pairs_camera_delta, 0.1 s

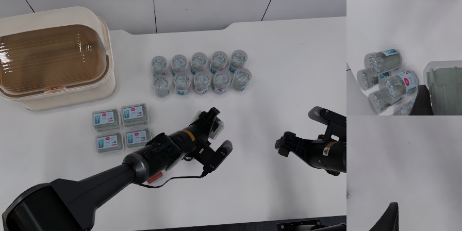R 306 88 666, -9 7 99, 93 36 6, 97. L 99 35 743, 53 -19 83, -48 74 48, 56. Camera 845, 0 -34 -94

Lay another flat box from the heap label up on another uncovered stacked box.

R: position x=+0 y=+0 z=+0 grip=-1 | L: position x=-9 y=-2 z=-19 rotation rx=+10.4 ry=+1.4 rz=+8.5 grip=-5
